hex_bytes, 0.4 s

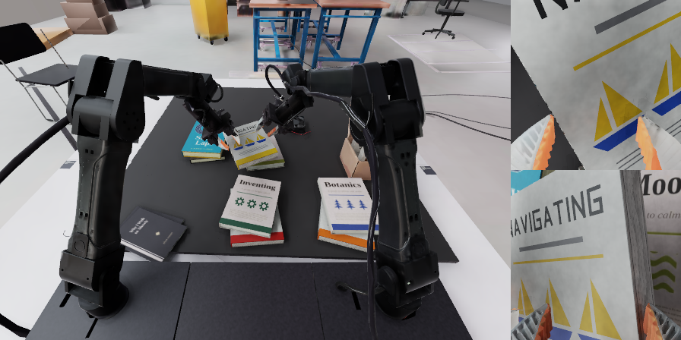R 33 420 621, -59 78 22, 81 55 20, 47. L -77 443 581, 54 84 8, 84 -54 -1, 42. Camera 539, 0 70 72, 100 0 0

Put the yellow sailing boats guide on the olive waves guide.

88E9197B78187C67D77BE8148418F684E7E37848BF
